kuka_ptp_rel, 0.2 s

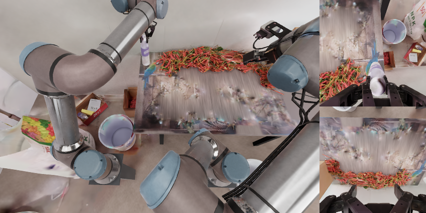R joints 44 -127 110 -95 -70 -42, 376 -370 1148, 50 -2 -87, 0 100 -2, 87. L joints 64 -61 58 -87 -90 -21, 685 116 1005, -1 0 -100, 8 100 0, 32. Camera -62 3 1590, 46 2 -89, 2 -100 -1

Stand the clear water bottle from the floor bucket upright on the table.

R: GRIP(87.6)
L: PTP_REL {A1 0.07, A2 0.08, A3 4.86, A4 -4.95, A5 0.00, A6 0.07}
L: GRIP(0.0)
